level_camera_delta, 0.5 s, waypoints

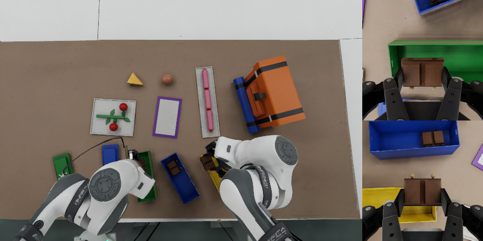R 102 774 -63, -42 89 -16, -41 -2 91, 58. L -173 791 -85, 0 100 1, 18 1 -98, 58. Camera 870, -1 99 12, 100 1 0

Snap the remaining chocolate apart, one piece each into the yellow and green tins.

R528519487504496488460 L499502503499500500460
